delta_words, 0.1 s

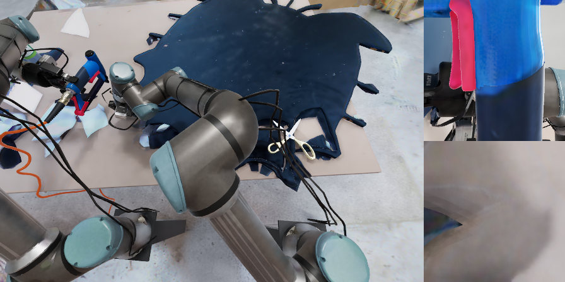R -442 721 455, -42 90 7, -90 -43 0, 0. L -512 509 448, 96 17 -21, 19 -98 5, 48. Camera 741, -5 92 39, 100 5 0

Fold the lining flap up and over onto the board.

R up 3 near 10 tipnear 2 close 1 L right 0 close 41
